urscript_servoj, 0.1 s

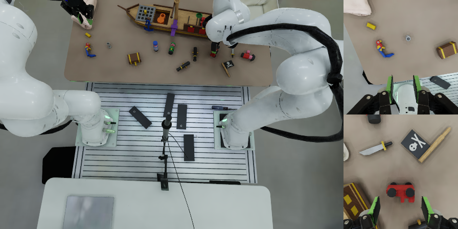R joints 37 -12 -16 -142 -11 124 145, 398 -272 70, -7 -16 -98, -92 39 0, 75. L joints 1 -30 -4 -133 -2 101 8, 388 380 252, 0 0 -100, -17 -99 0, 38. Camera -240 -26 1003, 25 0 -97, 3 -100 1
servoj([0.6543, -0.2074, -0.2706, -2.4853, -0.1993, 2.1629, 2.5264]) # right
rq_move(36) # right
servoj([0.0234, -0.5291, -0.0734, -2.3161, -0.0416, 1.7686, 0.1370]) # left
rq_move(142) # left

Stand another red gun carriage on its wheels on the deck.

servoj([0.6530, -0.2030, -0.2712, -2.4899, -0.1963, 2.1738, 2.5249]) # right
rq_move(37) # right
